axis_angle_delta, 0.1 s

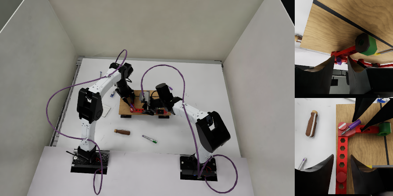R 276 20 108, -2 87 -50, 100 2 -1, 36. L 321 103 105, -21 -15 -97, 61 -80 -1, 27. Camera -108 -23 984, 47 2 -88, 5 -100 0

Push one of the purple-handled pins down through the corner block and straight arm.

right position: 0.1 0.1 -0.7; rotation: -0.05 -0.01 -1.00 1.5; gripper: 3.6
left position: -0.5 0.2 0.3; rotation: -0.13 -0.20 0.97 1.0; gripper: 2.7
